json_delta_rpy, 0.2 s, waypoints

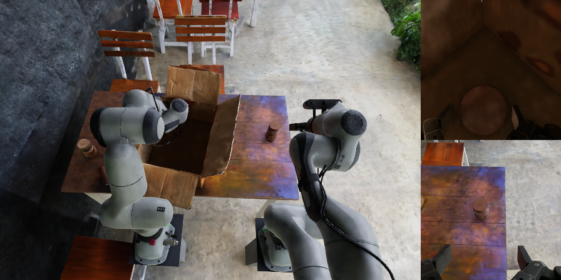R 356 -338 399, 50 -1 -87, 3 -100 3, 87. L 558 252 25, 24 17 -95, 58 -81 0, 79. Camera -188 20 1242, 49 2 -87, 5 -100 0

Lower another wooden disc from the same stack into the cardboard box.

{"right": {"position": {"x": 0.0, "y": 0.0, "z": 0.1}}, "left": {"position": {"x": -1.7, "y": 0.4, "z": -0.6}, "rotation": {"roll": -0.1, "pitch": 0.2, "yaw": -0.2}, "grip": 0.91}}
